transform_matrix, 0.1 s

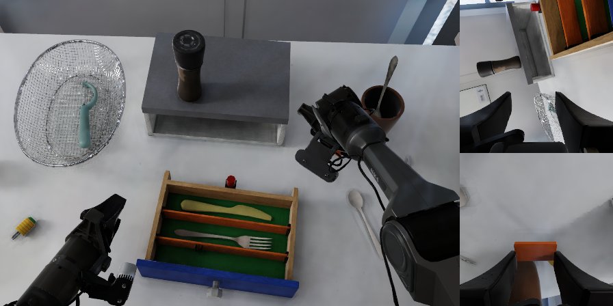R 487 -214 57, 30 -22 -93, 61 79 1, 45. L 284 180 143, 88 -35 -33, -23 28 -93, 54. Camera 5 7 861, 49 -1 -87, 2 -100 3
right matrix: -0.735 0.607 0.303 0.487 0.564 0.795 -0.223 -0.214 -0.376 0.007 -0.926 0.057; gripper: 0.045
left matrix: -0.422 -0.233 0.876 0.284 -0.891 0.282 -0.354 0.180 -0.165 -0.930 -0.327 0.143; gripper: 0.054

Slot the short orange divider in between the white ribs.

right matrix: -0.737 0.609 0.294 0.483 0.569 0.793 -0.216 -0.212 -0.365 0.008 -0.931 0.065; gripper: 0.000
left matrix: -0.421 -0.233 0.877 0.284 -0.891 0.284 -0.353 0.180 -0.167 -0.930 -0.327 0.143
